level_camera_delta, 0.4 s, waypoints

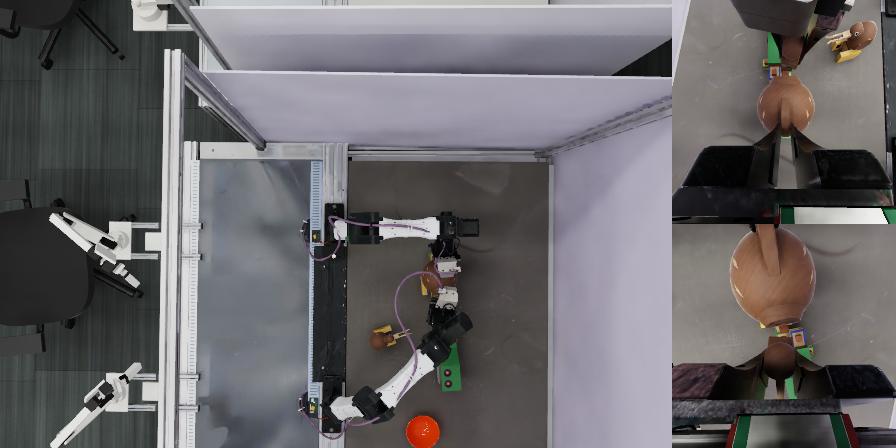R 295 1874 -232, 12 81 58, 99 -6 -12, 29. L 297 1840 -97, 6 56 -83, -100 0 -8, 13. Camera 2009, -3 100 2, 100 3 0

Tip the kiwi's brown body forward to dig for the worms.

R502500507501500501471 L500500500500500500487
